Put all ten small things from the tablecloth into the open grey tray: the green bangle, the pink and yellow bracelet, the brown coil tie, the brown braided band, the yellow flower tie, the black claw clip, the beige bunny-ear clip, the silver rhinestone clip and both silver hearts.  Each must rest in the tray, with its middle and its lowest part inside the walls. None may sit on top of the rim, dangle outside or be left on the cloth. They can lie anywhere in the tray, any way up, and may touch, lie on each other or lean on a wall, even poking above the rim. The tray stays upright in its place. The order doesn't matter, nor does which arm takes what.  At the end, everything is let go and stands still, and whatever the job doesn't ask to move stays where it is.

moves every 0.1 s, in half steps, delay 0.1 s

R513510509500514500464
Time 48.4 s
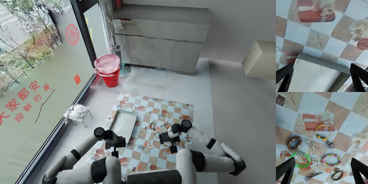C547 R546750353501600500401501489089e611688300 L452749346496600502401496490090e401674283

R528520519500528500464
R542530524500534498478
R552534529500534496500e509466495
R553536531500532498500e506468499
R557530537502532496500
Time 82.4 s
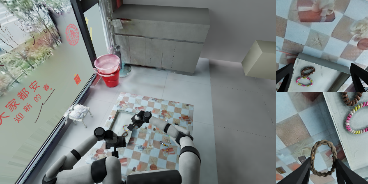C547 R486767396492600502426493567039e558698337 L452749346496600502401496490089e401674283

R421498481501514506490e451502506
R423496485501516506490
R419492488503516506490
R417496482503516506490
R418502478503516506490
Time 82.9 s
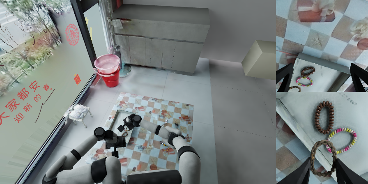C547 R469767391491600502437492578039e546700337 L452749346496600502401496490089e401674283

R419500482503516506490
R419498482503514506490
R419504482503514508490
R421512483503516508490
R441532487501512506490
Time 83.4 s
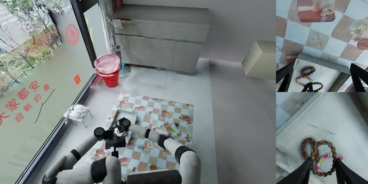C547 R451770387488599505451490587039e531702334 L452749346496600502401496490089e401674283

R455542490502508504490
R476544496
R486538499
R488524501
R488516501
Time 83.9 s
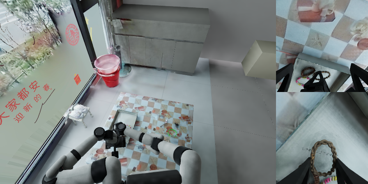C547 R448779385488599505455490589039e523704332 L452749346496600502401496490089e401674283

R488504503504498502515
R490498503504498502515
R490496503504498502513
R490496503
R490496503
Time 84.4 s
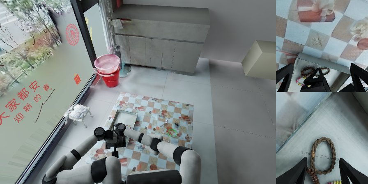C547 R447780385488599505455490589051e522704331 L452749346496600502401496490089e401674283

R492496503
R492496503
R494486501
R494474501
R494454501
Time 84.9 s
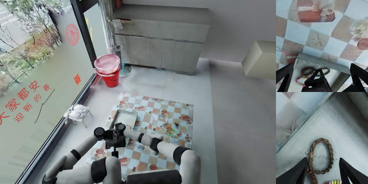C547 R445776386486599507454488588051e523703332 L452749346496600502401496490089e401674283

R504446502
R506466503
R504492500
R506506497
R506506497
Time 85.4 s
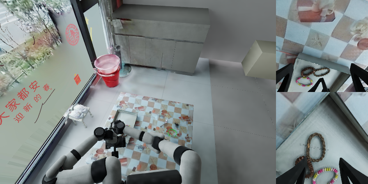C547 R445770387486599508453486587051e525702333 L452749346496600502401496490089e401674283

R504506496
R502504496
R502504496
R502504496
R500504496
R502502496
R500502498
hold
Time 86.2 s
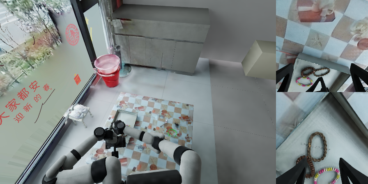C547 R446770386486599507454488588051e528703333 L452749346496600502401496490089e401674283

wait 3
R516490497
R534480497
R558484501500498498475
R576494505500498496475
R582502504500498496487
R582504502
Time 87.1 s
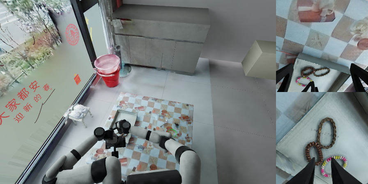C547 R460768385486599506452488587025e541704335 L452749346496600502401496490089e401674283

R578502501500498496500
R576500501499498494500
R576498501
R574498499500496496500
R574500499500494496500e566476498
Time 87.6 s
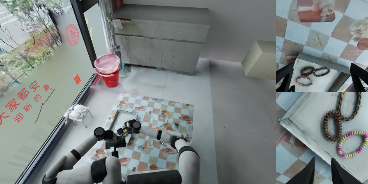C547 R479768384489599504450492586025e558703334 L452749346496600502401496490089e401674283

R576500499e565472496
R576494505502496498500
R572494505
R574496505502496498500
R572496505
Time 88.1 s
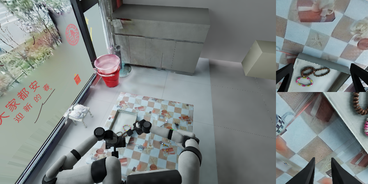C547 R497769382492600501446494584025e573698331 L452749346496600502401496490089e401674283

R572496505502498498500
R572494505502496498500
R572496505
R572494505504498498500
R570496502502496498500
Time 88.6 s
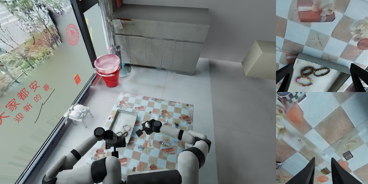C547 R513769382494600501444495583025e585694326 L452749346496600502401496490089e401674283

R568496500
R570496502502498498500
R572496501
R570498498502496498500
R570496500
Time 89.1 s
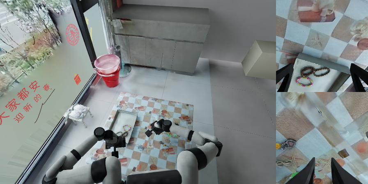C547 R531769381496600501442497581025e595687321 L452749346496600502401496490089e401674283

R570498498500496500500
R568496500
R570496500502498498500
R574500501500498496500
R574500499500496498500
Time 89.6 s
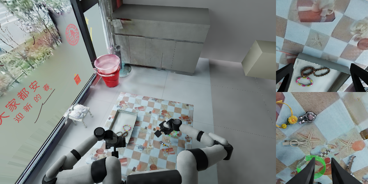C547 R549768380498600500439499579025e601681315 L452749346496600502401496490089e401674283

R572498501
R568500500500498498500
R558504499
R542502500
R532508501502498500500
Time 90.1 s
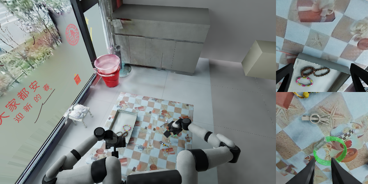C547 R564769379499600499437500578025e605676311 L452749346496600502401496490089e401674283

R526512502
R520512502
R518510504
R516506505502498498500
R508506505
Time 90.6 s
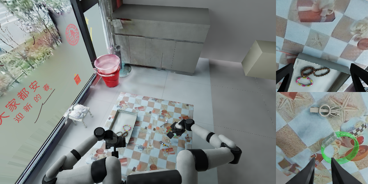C547 R569772379500600498437501578025e605677310 L452749346496600502401496490089e401674283

R502508504
R499508506
R497510506
R493508507
R493506505
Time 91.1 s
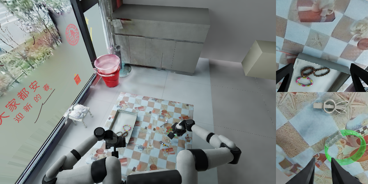C547 R570774379500600498437502578025e605677310 L452749346496600502401496490089e401674283

R495502506
R495500508
R495498508
R495498506
R495498506
R495498506
R495498506
R495498506
R496498504
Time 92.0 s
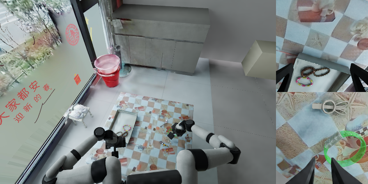C547 R570775379500600499437501578025e605678310 L452749346496600502401496490089e401674283

R498498504
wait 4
R498512504502494502500
R495524506502490502500
R500534500
R498534496
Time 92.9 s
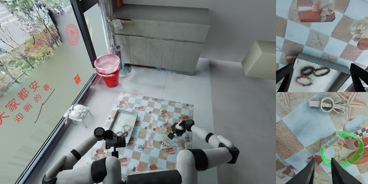C547 R570779380499600500433499574025e604681311 L452749346496600502401496490089e401674283

R498526498
R500520500
R500514500
R500510500
R500506500498502500474
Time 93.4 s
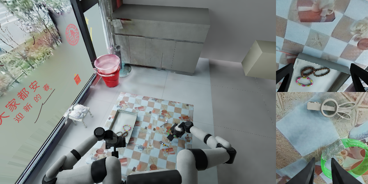C547 R569783380499600500433499574025e603683312 L452749346496600502401496490089e401674283

R500502500500502500474
R502502498500500498488
R502502496498500498495
R502500498498500500495
R502500498498502500495
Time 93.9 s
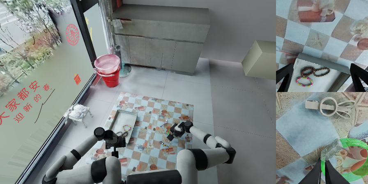C547 R569782380499600500433499574006e603683312 L452749346496600502401496490089e401674283

R500490496
R500478498
R500466498
R508460499
R510462497
R508464497
R508478497
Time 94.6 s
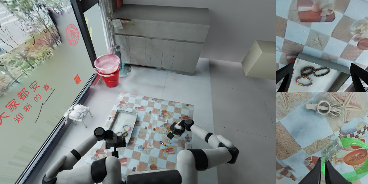C547 R568774381498600501433498574006e604679311 L452749346496600502401496490089e401674283

R508490497
R507498493
R507500493
R505500494
R505500494
R507500495
R507500495
R505500494
R505500494
R505500494
R505500494
R507500495
R482488498
R460476500498506500495
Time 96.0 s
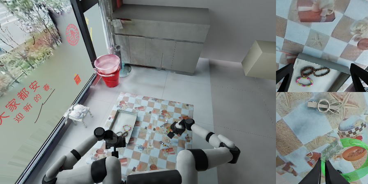C547 R569773381500600500433499575006e604678311 L452749346496600502401496490089e401674283

R437470506500506502495
R429472509
R429482507498504500495
R427490505498506502495
R427494505498506502495
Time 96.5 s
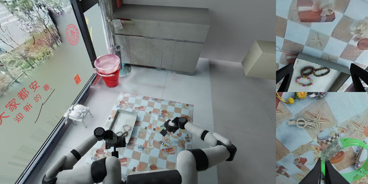C547 R550768384498600501438498578006e600681316 L452749346496600502401496490089e401674283

R429498505
R427498505498504500495
R427498507500506500495
R429498507
R431498508498504500495
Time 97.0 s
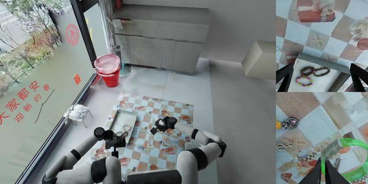C547 R532767386497600502441497580006e593687322 L452749346496600502401496490089e401674283

R433498510498506500495
R433498510
R429498507500504500495
R429498507
R431500508498506500495
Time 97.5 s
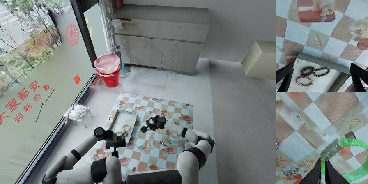C547 R516767389496600502443496582006e583693328 L452749346496600502401496490089e401674283

R431498508498506500495
R429498505500504500495
R429498505500504500495
R431498508498506498495
R431498508e435496524
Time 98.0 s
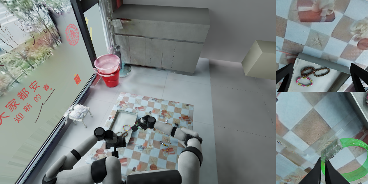C547 R497768392496600503448496585006e568697334 L452749346496600502401496490089e401674283

R427496505498504500495e434492522
R425492507500504502495
R425494509500504502495
R427496509500506502495
R429500509502506502495
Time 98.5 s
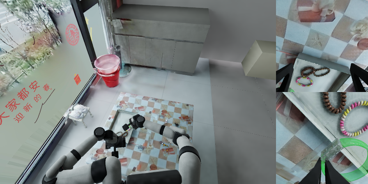C547 R481768394496600502451496587006e552698337 L452749346496600502401496490089e401674283

R427504507500506502495
R439524504
R451536504
R474544498
R486540495
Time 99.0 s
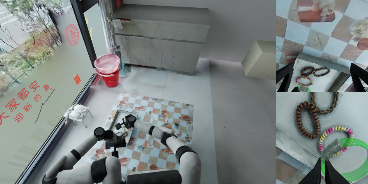C547 R469774396495600503454496589006e538699337 L452749346496600502401496490089e401674283

R494528497
R498520500
R498508500500500500514
R498502498500500500514
R500500498500500500512
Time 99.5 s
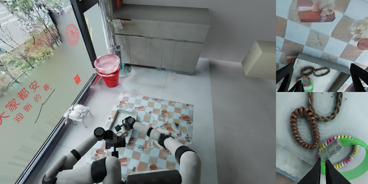C547 R468778396495600502454496589017e534700336 L452749346496600502401496490089e401674283

hold
hold
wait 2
R500490500
R500478500
R504464500
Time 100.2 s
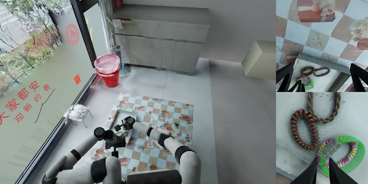C547 R467776396494600503453494588019e535700337 L452749346496600502401496490089e401674283

R508456501
R508452501
R508454499
R508456499498502498525
R508456501498502498525e511464511
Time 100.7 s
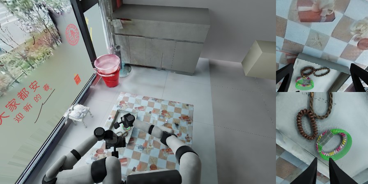C547 R467764396494600503453494588036e538696339 L452749346496600502401496490089e401674283

R508474501498502498513e507470509
R508488505
R506498501
R506502499
R504502498
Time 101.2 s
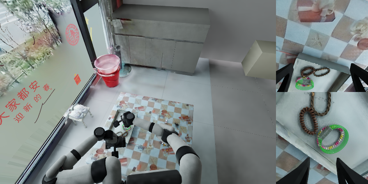C547 R467761396495600503454495589042e539693340 L452749346496600502401496490089e401674283

R504502498
R504502498
R504502498
R504502498
R504502498
R504500498
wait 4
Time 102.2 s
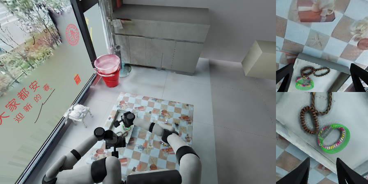C547 R468761396495600502454495589042e540692340 L452749346496600502401496490089e401674283

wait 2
R500500502e502500500
R502504500500500502500e506500501
R506508501501502506500e514498501
R512510501501506508500e522496502
R518512504501508510500e526496502
R520512504501510512500e532494501
R526516502501512514500e536494501
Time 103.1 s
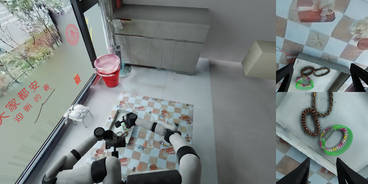C547 R470764395487599502459493591042e545692340 L452749346496600502401496490089e401674283

R532516501501516514500e540492500
R542518500499520512500e544490498
R548518498499522512500e546486498
R555516497501524512500e551484495
R563516494499526508500e553482493
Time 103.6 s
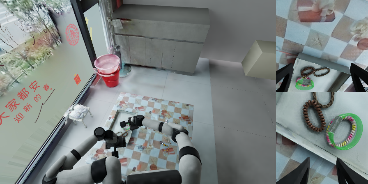C547 R479768392474597503477490597042e556689339 L452749346496600502401496490089e401674283

R571516493497530506500e553482491
R575516489497532506500e553480489
R582516485498534502500e553476487
R590514482498536498500e552474485
R590510480496534498500e552474483
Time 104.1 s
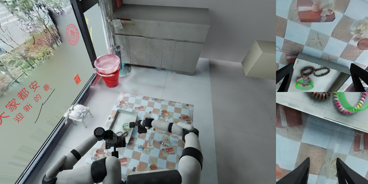C547 R500773386473596507509495599042e570683336 L452749346496600502401496490089e401674283

R593508474496534496500e550474481
R595506473497534492500e546474480
R591504466495532489500e542474480
R584500466495532489500e538476479
R580498465495528489500e534476479
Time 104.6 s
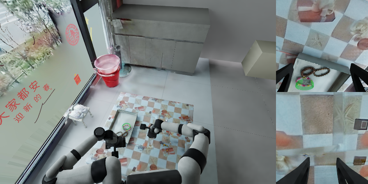C547 R520775378481598508535499594042e580678331 L452749346496600502401496490089e401674283

R572498464495524489500e530478481
R565496468495522489500e526482482
R553494473495520491500e522484484
R542494478497514492500e517488488
R532496485499510494500e513490491
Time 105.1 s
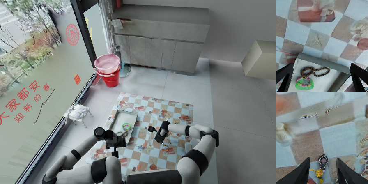C547 R535774368491599504552501585042e587673327 L452749346496600502401496490089e401674283

R519498492500506496500e507494495
R508498501e502498498
R502498504
R500498504
R500498504
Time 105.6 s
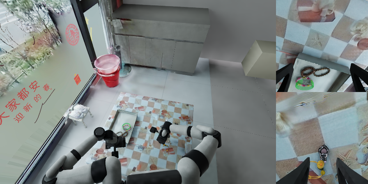C547 R537774367492600505554500584042e588673326 L452749346496600502401496490089e401674283

R500498504
R502498504
R502498504
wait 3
R502512502
R502526502500502502500
R502534502
R498536498
R490528497
R490524499
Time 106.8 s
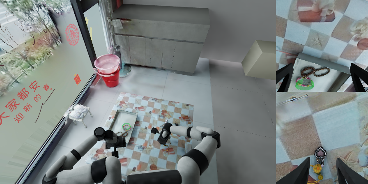C547 R538780367493600505555500583042e587675326 L452749346496600502401496490089e401674283

R494520501
R494516499
R494510499500498502460
R494506499502498502460
R494506499500498502473
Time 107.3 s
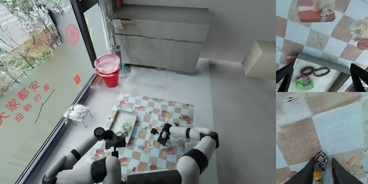C547 R538782368492600505555500583019e587677327 L452749346496600502401496490089e401674283

R496506498500498500482
R496506498500498500482
R494506497500498502482
R494494497
R496482498
R496470498
